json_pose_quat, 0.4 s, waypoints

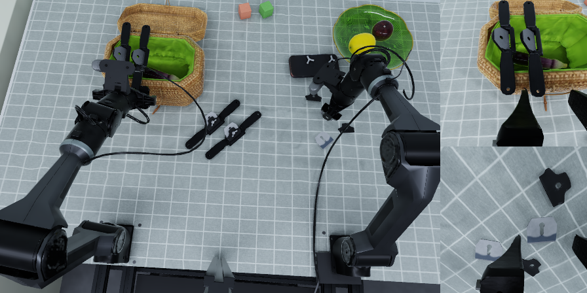R 397 -280 36, 1 0 -100, 81 -59 1, 68. L 362 268 156, 67 -2 -74, -5 -100 -2, 55. Camera -4 32 878, 30 1 -95, 5 -100 0
{"right": {"position": [0.397, -0.280, 0.036], "rotation": [0.004, 0.892, 0.453, 0.003], "gripper": 0.068}, "left": {"position": [0.362, 0.268, 0.156], "rotation": [0.000, -0.933, 0.027, -0.359], "gripper": 0.055}}

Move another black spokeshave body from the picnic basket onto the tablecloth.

{"right": {"position": [0.399, -0.281, 0.039], "rotation": [0.006, 0.892, 0.451, 0.013], "gripper": 0.069}, "left": {"position": [0.375, 0.275, 0.168], "rotation": [0.000, -0.926, 0.021, -0.378]}}
